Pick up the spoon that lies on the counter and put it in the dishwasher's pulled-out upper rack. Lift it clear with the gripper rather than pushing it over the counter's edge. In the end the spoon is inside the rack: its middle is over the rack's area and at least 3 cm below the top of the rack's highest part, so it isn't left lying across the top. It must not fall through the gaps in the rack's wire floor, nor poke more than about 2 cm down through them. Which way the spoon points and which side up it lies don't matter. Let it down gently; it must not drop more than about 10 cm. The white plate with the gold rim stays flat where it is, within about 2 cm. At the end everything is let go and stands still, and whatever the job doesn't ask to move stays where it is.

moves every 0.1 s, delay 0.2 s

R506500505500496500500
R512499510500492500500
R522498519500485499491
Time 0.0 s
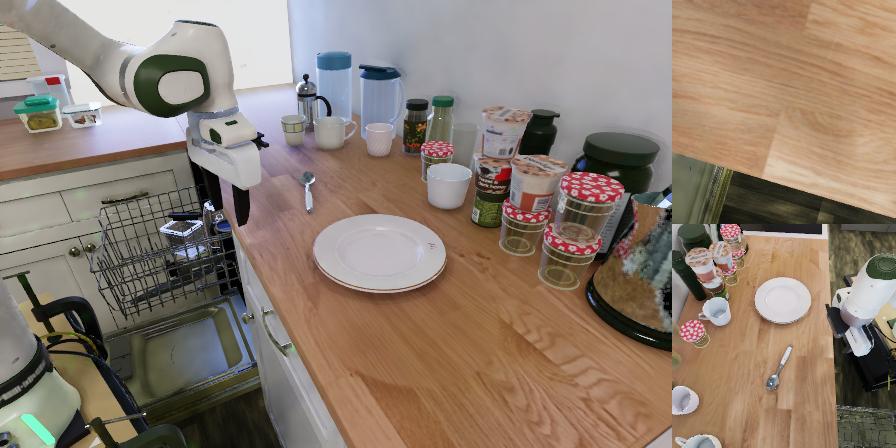C531 R447598421497600501571502429083e380479340

R532498527500481499491
R540498532500477499489
R544500535499475499493
R546501536499474499490
R545501537498474499493
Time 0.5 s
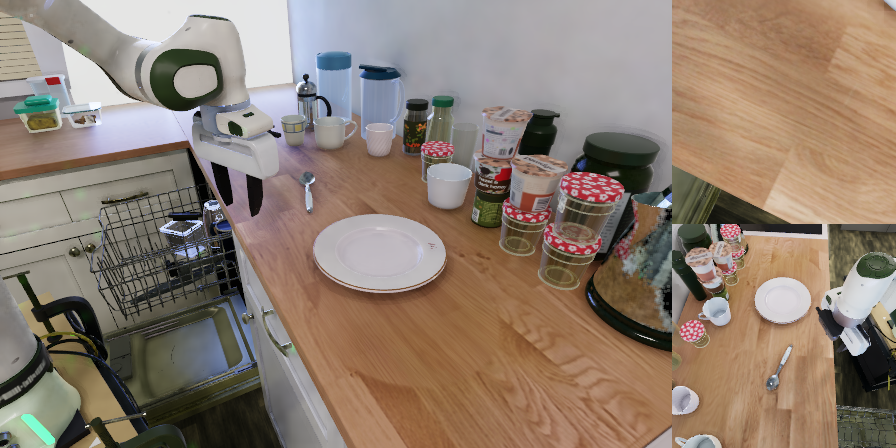C531 R453597427498600502583502444070e384479344

R544500537498474499491
R543499536498474499494
R542498535498474499491
R540497532498476499493
R531498523497482499500
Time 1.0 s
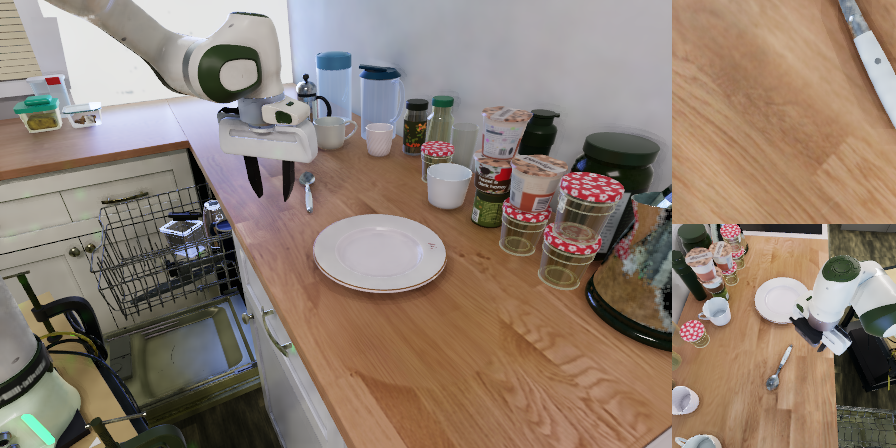C531 R468596439499600503596501473055e396482355

R527498520497485499495
R523498517497486500500
R521497515498487500500
R520497513498489500500
R519497511498491499500
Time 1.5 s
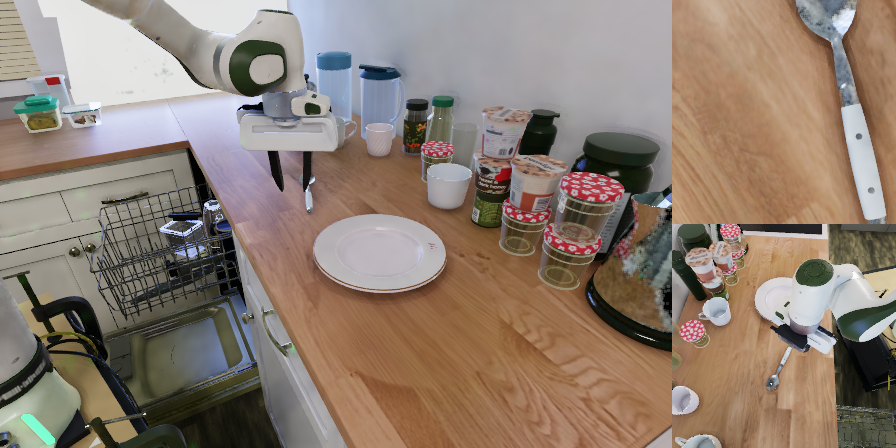C531 R477596447500600502600501494046e403485363

R517498509498492499500
R515498508498492499500
R512498505498494500500
R512498505498495500495
R513498505498494500495
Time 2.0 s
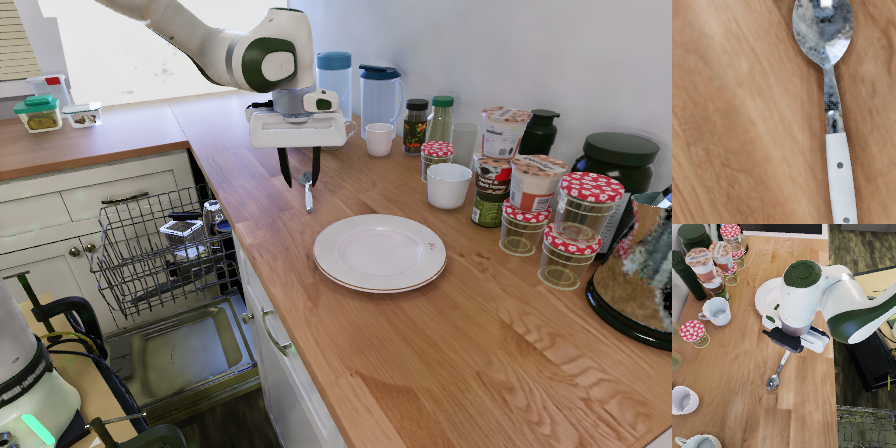C531 R481596450500600502600500504046e406487366

R513498505498494500500
R512498503498496500500
R510499502498497500500
R508499501
R507498500
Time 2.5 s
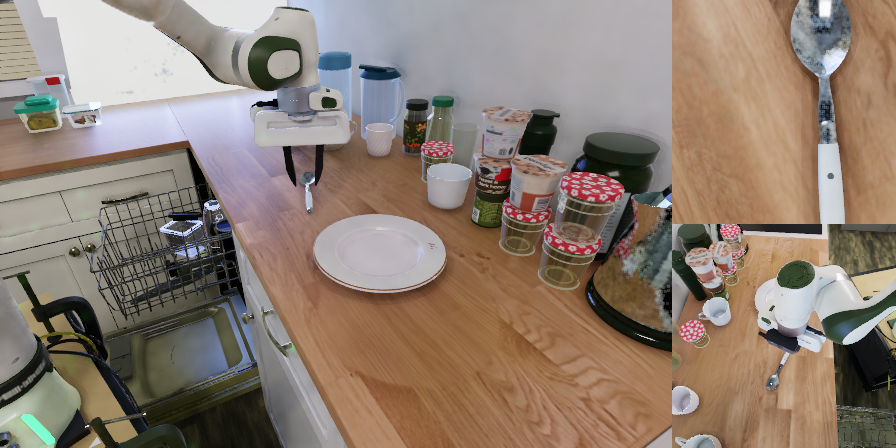C531 R483596452499600501600500508041e408488368

R507498500
R506498500
R506498500
R504499500
R502500500
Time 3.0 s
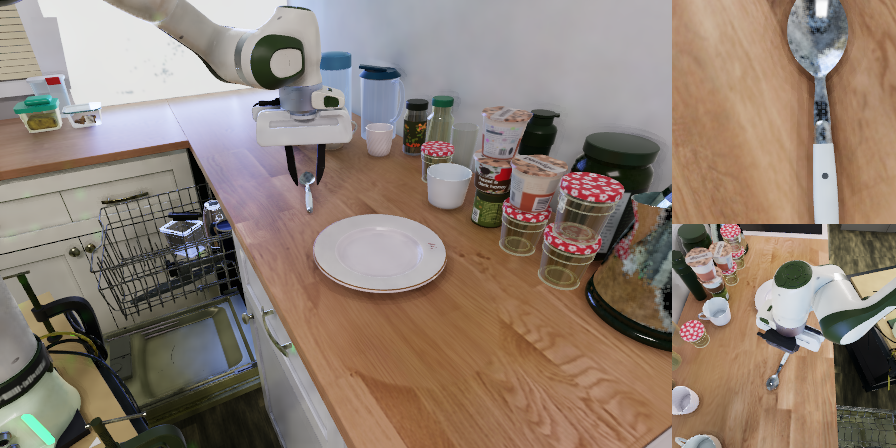C531 R484595452499600500600501509041e409489368

hold
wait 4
R497503508
R496507515
R494514527
R494519534
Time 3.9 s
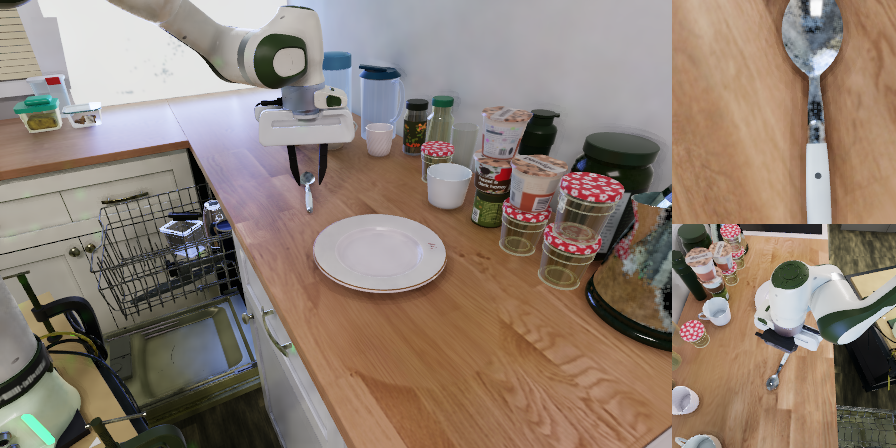C531 R485596452499600499599501511041e410490369

R496517530
R498519528
R500519523
R500518521501502498500
R501517516501502498500
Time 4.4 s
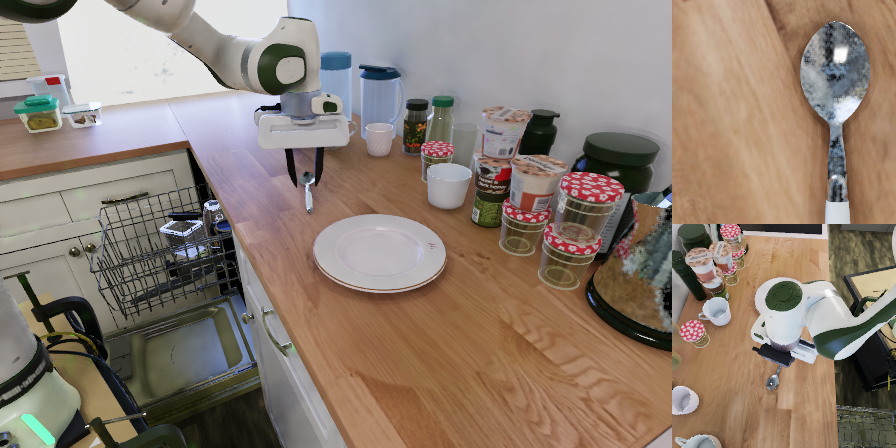C531 R482601461498600499599502512041e412493374

R500515513501502498500
R500513510501502498500
R501511508502502498500
R501508507502503498500
R500508506501503499500
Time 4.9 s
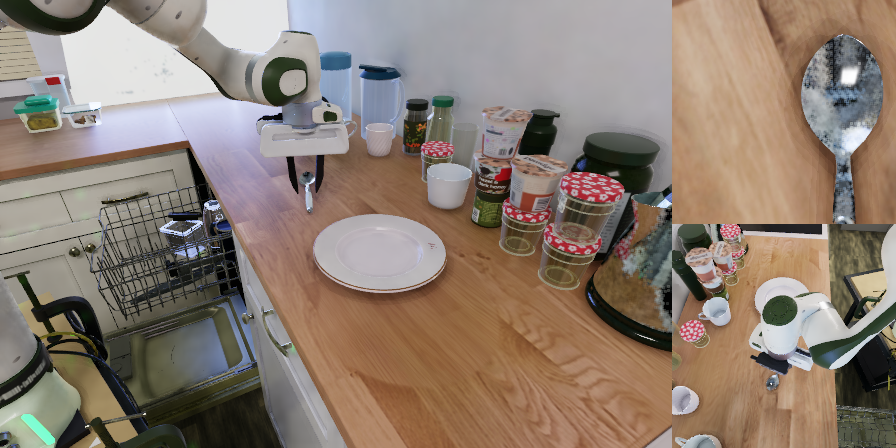C531 R482607464499600499599502513041e415496378

R500509505501503499500
R500509505
R500507505501502498500
R500505505501502498500
R500503504501502498500
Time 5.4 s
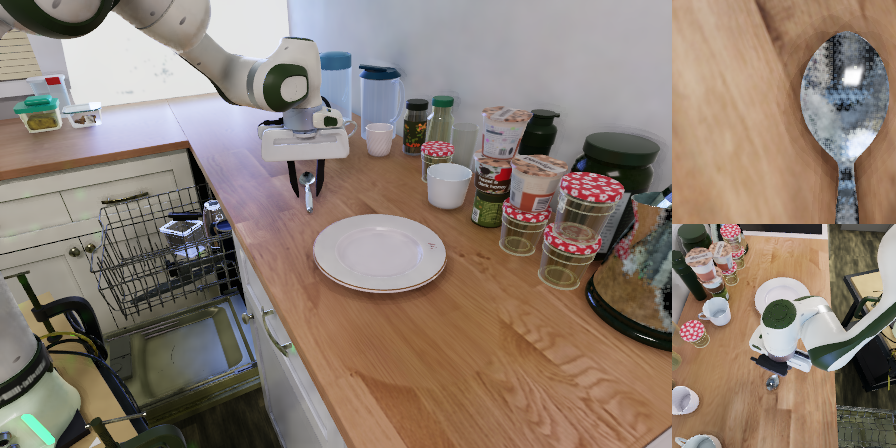C531 R482610465498600499599502513041e416497379

R499502504501502499500
R499502504501503499500
R499502504501503499500
R499502504
R499502502
R500502501
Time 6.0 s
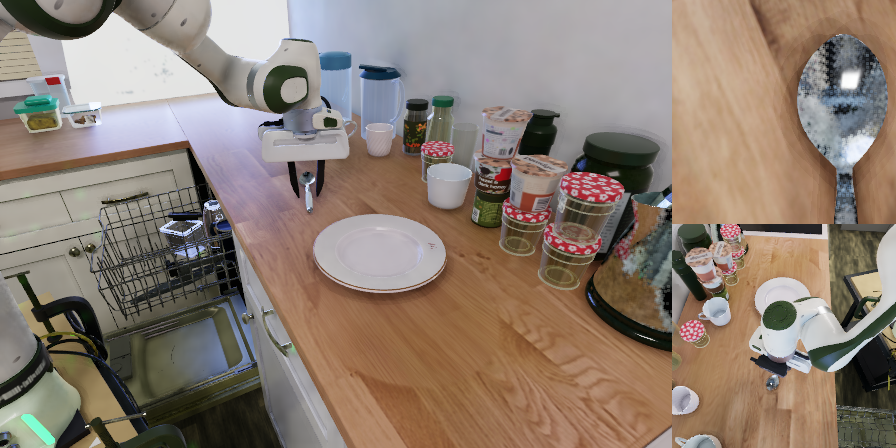C531 R482610466499600499599501511041e416497379

R500502499
R500502498
R500502498
R500502498
R500502498
R500502498
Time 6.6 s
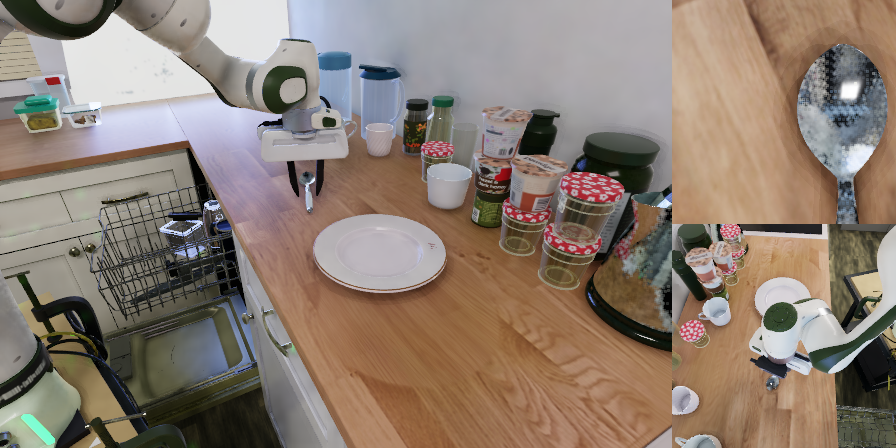C531 R482610466500600500599500510041e415497380

R500502498
R500502498
R500502498500500500460
R500502498500500500460
R500502498500500500473
R500502498500500500488
R500502498500499500488
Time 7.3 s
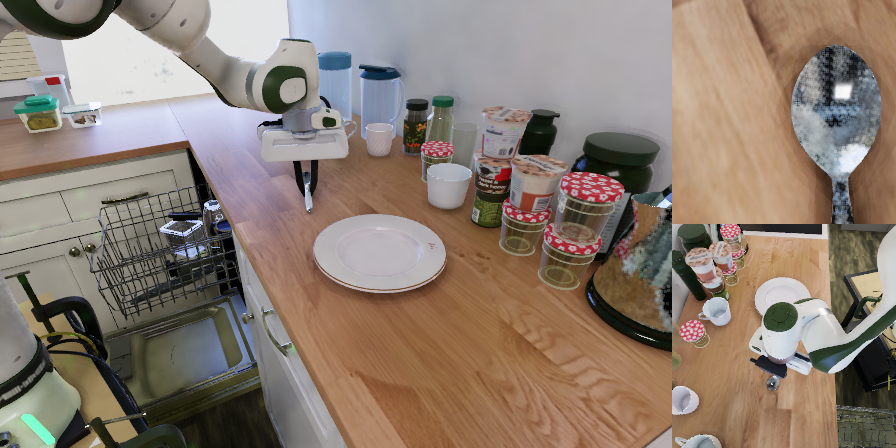C531 R482610466500600500599500510012e415497379

R500502498500499500488
R500502498
R500502498
R500502498
R500502498
R500502498
R500502498
R500502498
R500502498
R500502498
R500502498
R500502498
R500502498
R500502498
R500490498
R500477498
R491458498500502500490
R483439499500505500490
R468438499500510500490
R455445500500513500490
R447459498500515500490
R443475495500516501490
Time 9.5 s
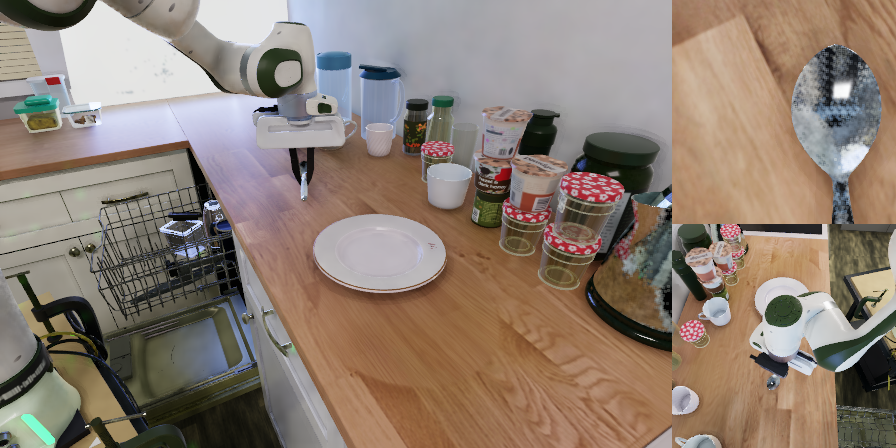C531 R479601467500600500600500503012e412494377

R442484493500516501490
R444488492500517501490
R446488494501517500490
R446487495501517499490
R447486495501517499490
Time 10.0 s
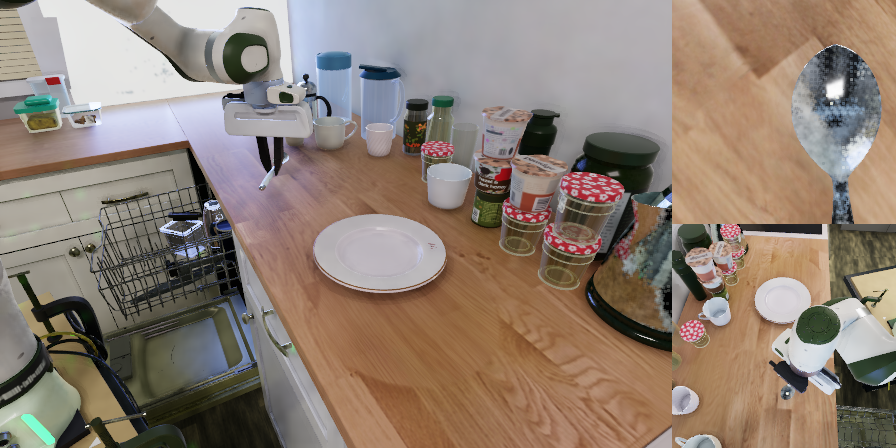C531 R460597468499600499598501482012e404489373

R447485494501517499490
R448485494501516499490
R449485494501516498490
R449486494501516498490
R449486495502517498490
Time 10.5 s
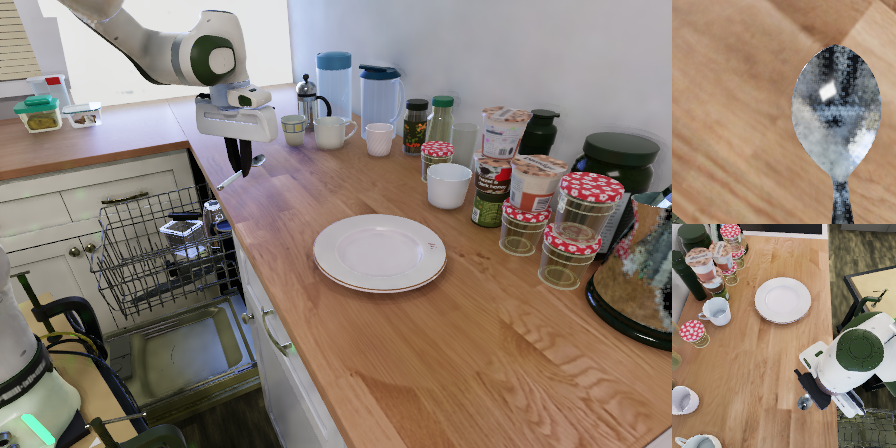C531 R441597469498600498592501460012e398486369

R449487495502517498490
R450487495502517498490
R450487494501517498490
R451487494501516498490
R451487495501516498490
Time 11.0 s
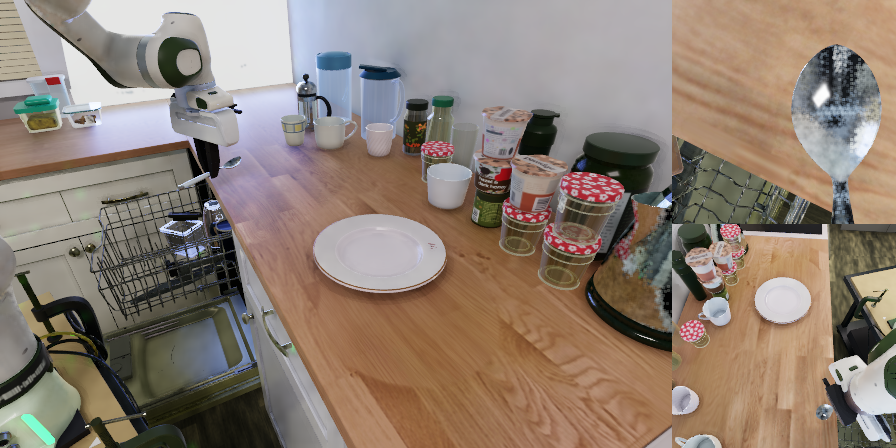C531 R422598470499600499580500440012e392484366

R451488495501516498490
R452488496502517498490
R453492496502516498490
R454496496502515498490
R454499495501514498490
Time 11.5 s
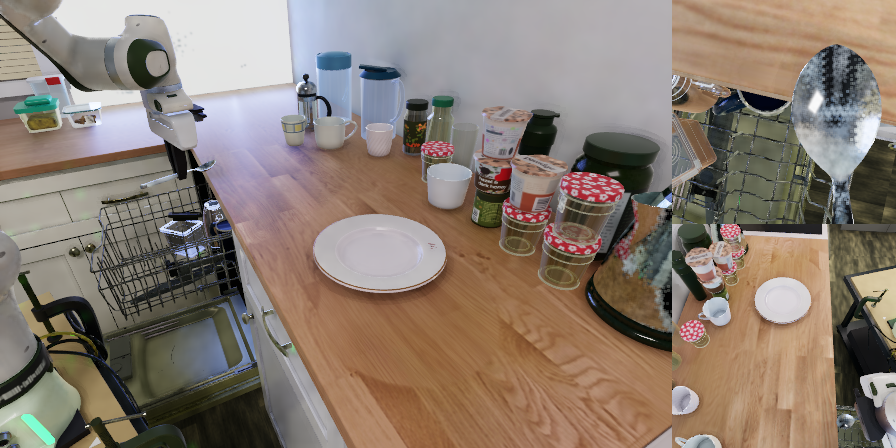C531 R403599470499600498565500424012e388483365

R468497495501510498490
R471502497501508499490
R472508498502508499490
R469514499501508499490
R468521500501506499490
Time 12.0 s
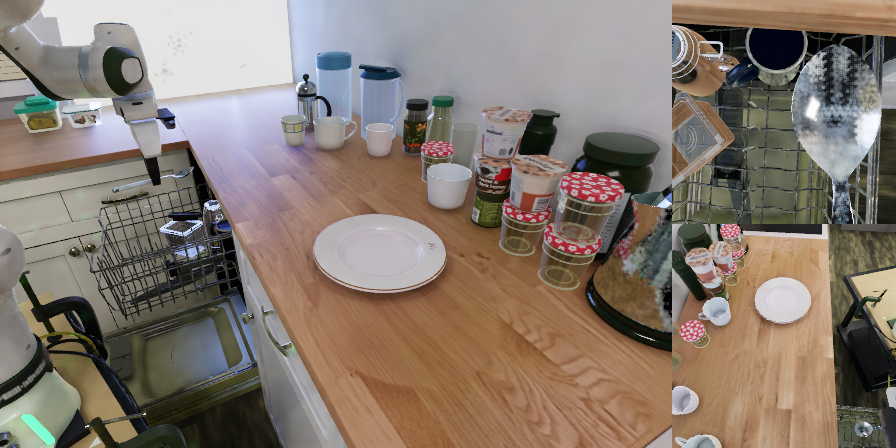C531 R388602469499600499552499414012e386483365

R470524502501504499490
R476523504
R485514504
R489511504
R492508505
